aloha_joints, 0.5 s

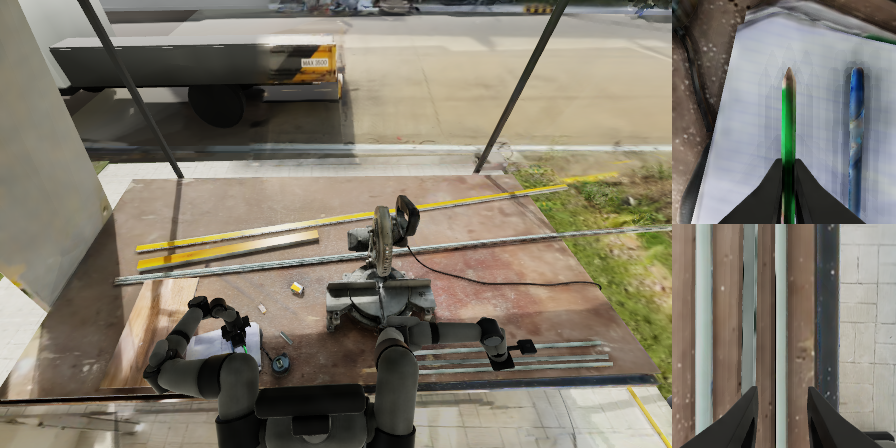R joints -35 -6 97 -96 -45 68 -10, 194 -619 111, -1 -48 -88, -100 2 0, 25. L joints -31 57 -41 -74 -17 -68 -85, 326 303 59, -42 -17 -89, -41 91 1, 6. Camera -119 -39 1187, 68 -3 -73, -6 -100 -1
[-0.547, 0.995, -0.708, -1.283, -0.291, -1.184, -1.481, 0.07, -0.615, -0.109, 1.696, -1.680, -0.778, 1.188, -0.180, 0.28]

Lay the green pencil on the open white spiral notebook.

[-0.559, 0.921, -0.702, -1.171, -0.360, -1.258, -1.451, 0.00, -0.615, -0.109, 1.696, -1.680, -0.778, 1.188, -0.180, 0.29]
